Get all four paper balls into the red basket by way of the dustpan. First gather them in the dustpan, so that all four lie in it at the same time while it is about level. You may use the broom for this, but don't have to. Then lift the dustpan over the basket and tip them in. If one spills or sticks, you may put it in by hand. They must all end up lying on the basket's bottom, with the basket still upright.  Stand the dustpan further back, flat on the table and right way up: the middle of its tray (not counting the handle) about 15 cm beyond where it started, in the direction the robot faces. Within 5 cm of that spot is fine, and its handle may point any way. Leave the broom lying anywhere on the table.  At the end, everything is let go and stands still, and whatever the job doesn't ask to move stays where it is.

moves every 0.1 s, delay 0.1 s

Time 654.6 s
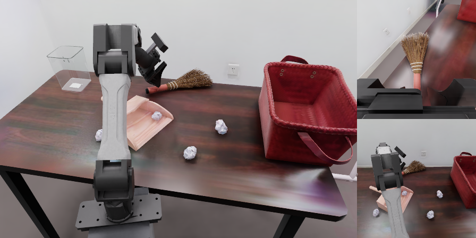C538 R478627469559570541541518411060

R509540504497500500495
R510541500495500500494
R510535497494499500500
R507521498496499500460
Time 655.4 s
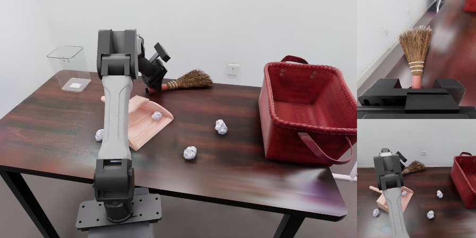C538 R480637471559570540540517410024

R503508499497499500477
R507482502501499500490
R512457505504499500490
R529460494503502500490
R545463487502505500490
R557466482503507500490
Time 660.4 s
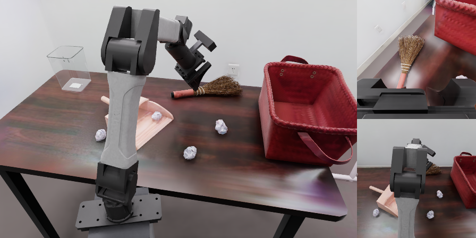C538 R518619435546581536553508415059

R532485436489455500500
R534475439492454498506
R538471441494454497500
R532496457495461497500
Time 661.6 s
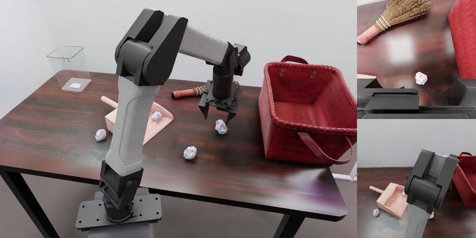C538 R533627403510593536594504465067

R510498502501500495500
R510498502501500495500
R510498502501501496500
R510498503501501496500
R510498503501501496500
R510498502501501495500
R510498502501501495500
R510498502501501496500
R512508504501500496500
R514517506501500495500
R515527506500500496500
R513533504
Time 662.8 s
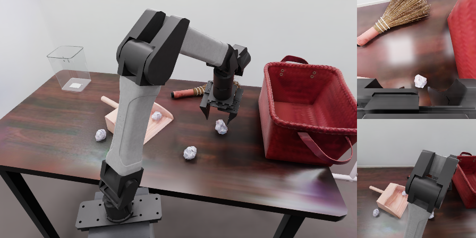C538 R535631405511592538594503466067

R512527503499500497500
R511519502500500496500
R511508502501500496500
R511503502501500496500
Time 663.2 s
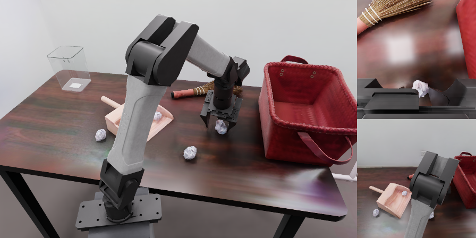C538 R535639406510592537594503467067

R511502502501500496500
R511501502501501496500
R511501502501501496500
R510501502501501496500
R511501502501501496500
R510502502501501496500
R510502502501501496500
R510501502501501496500
R510502502501501496500
R510502502501501496500
R510501502501501496500
R515502502501501496500
R519503503501501496500
R519503503501501496500
R519503503500501496500
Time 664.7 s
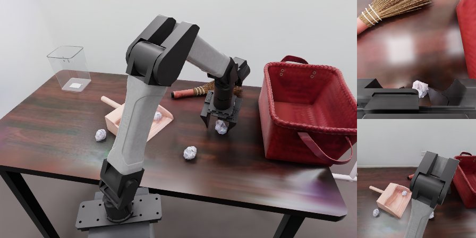C538 R535638406509592538594504467067

R518503503500501495500
R518503503500500495500
R518503503500500495500
R519503503500501495500
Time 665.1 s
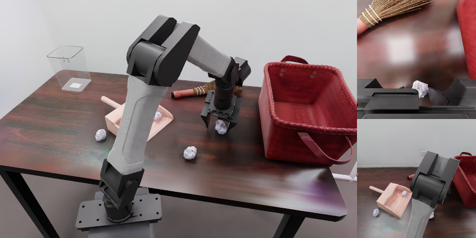C538 R535638406509592537594505467067

R519503503500501495500
R518503503500501495500
R519503503500501494500
R519503503500501494500
R518503503500501494500
R518503503500501495500
R518503503500501495500
R519503503500501494460
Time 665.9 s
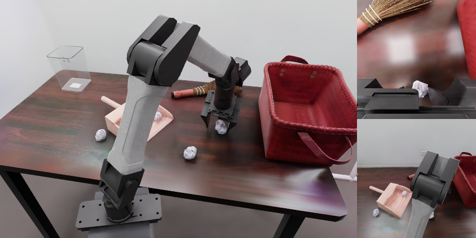C538 R535638406508592537594505467067

R518503503500501494460
R515503504501501496460
R510502505501500497469
R510502506501500497472
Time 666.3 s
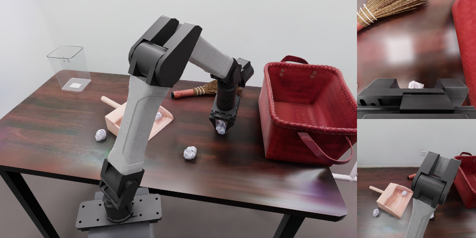C538 R538639405510592537594503466029

R510502506501500497472
R510502506501500497472
R514478510503500494490
R518455515506500492490
R506438516506502491490
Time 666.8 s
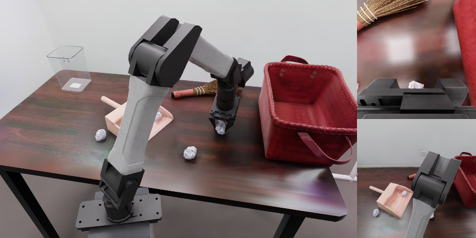C538 R537637404508593535594505466028

R495427517508504489490
R468442511506507491490
R448460510505509491490
R435478504503512494490
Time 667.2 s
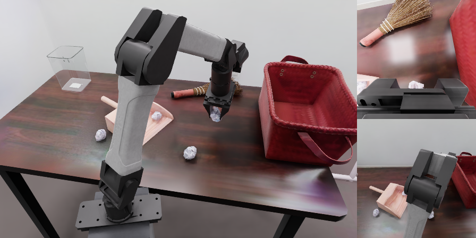C538 R526623407511592539594503466028

R433490500501515496490
R438489502503517495490
R440485504505519493490
R440482507506519493490
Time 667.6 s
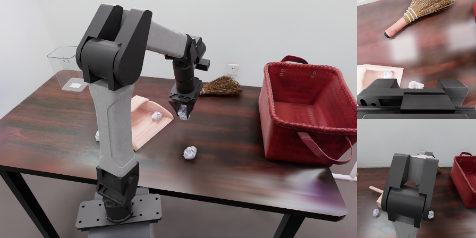C538 R499623405511594533592503460028

R440483508506520494490
R452501509504519494490
R464518511503518495490
R486530514503515495490
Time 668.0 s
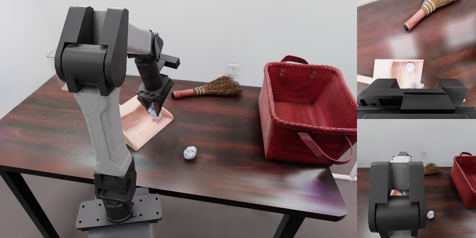C538 R478624407516593532588502452028

R500536517503512495490
R508530513502509495490
R508521510502506495490
R507508510503504495490
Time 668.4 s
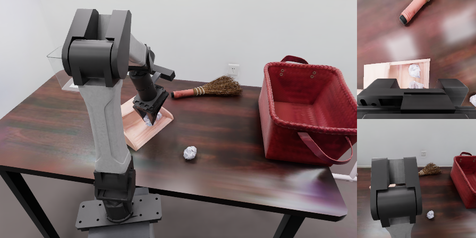C538 R476635409518594530584501445028

R506502509504503495490
R506499508504503495490
R506498508504503495490
R506498508504503495490
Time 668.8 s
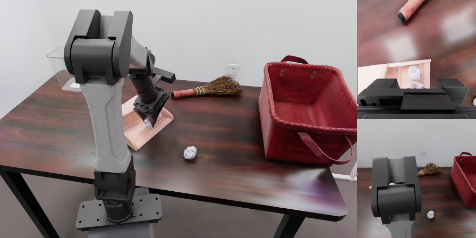C538 R476636410519594530583501445028

R506498508504503495490
R505498508504502496490
R505498508504502496490
R505498508504502496490
R505498508503502496490
R505498508503502496490
R504498506503502496490
R504498506503502496490
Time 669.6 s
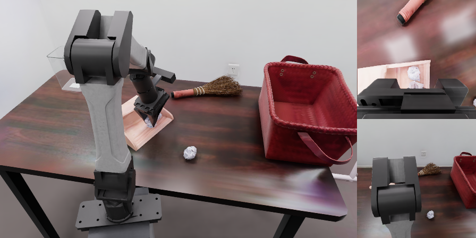C538 R477637410520593531583500444028

R504498506503502496490
R503498505502502497490
R503498505502502497490
R503498505502501497490
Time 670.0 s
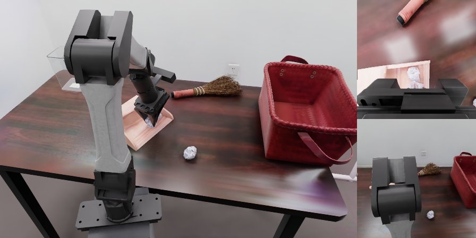C538 R477637410521593531583500444028

R503498505502501497490
R503498505502501497490
R503498505502501497490
R503498505502501497490
R502498505502501497490
R502498504
R501499503
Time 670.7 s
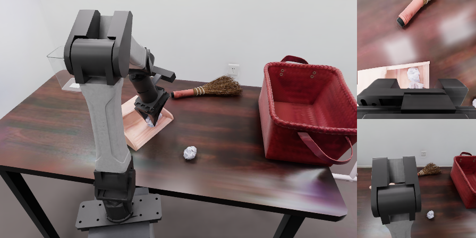C538 R478636411523592532583499444028

R501499503
R500499503
R500499502
R500499502
R500499502
R500499502
R500499502
R500499502
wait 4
R500499501501500500523
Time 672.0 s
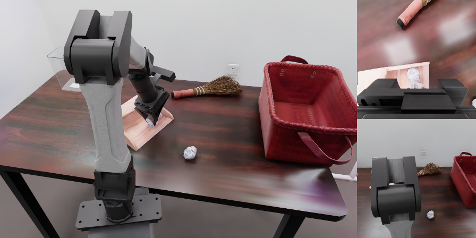C538 R478636411524592532582499443027

R500499501500500500523
R500499500500500500522
hold
hold
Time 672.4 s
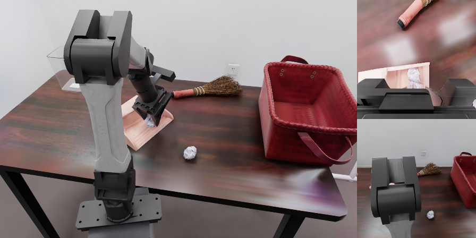C538 R478636412524592532582499443050

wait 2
R500475506503500500500
R501452512507500500500
R508433506509500500500
R515420499512500499500
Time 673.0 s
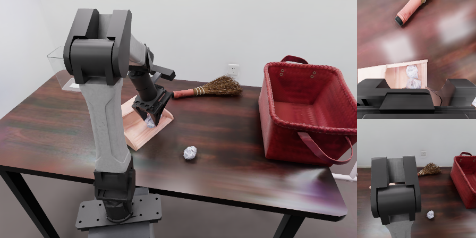C538 R478630410524593529582497443050

R527443470508500499507
R539471448504499500507
R545492431500498500508
R543501425497495501500
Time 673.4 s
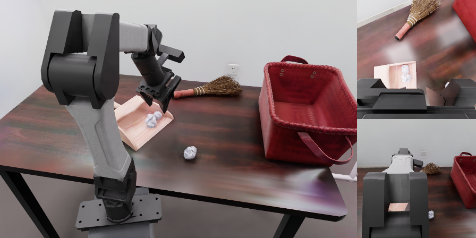C538 R489616397527590534579500438058

R540498429499493500508
R539495433500491500505
R530513453499490501505
R523533474498488502500
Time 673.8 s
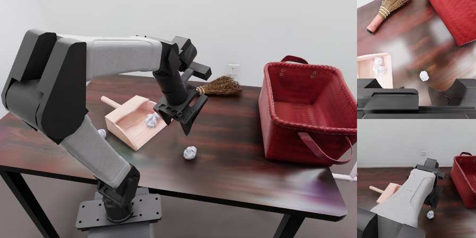C538 R505615374529590531576498435067

R510538491498489503500
R503532496498491504500
R499517499500494503500
R499507499501496502500
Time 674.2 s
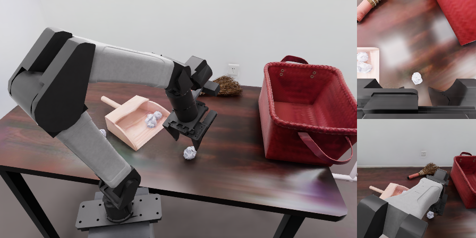C538 R508625373525591532581498441067

R498504497500497502500
R499503497
R499503497
R499503497
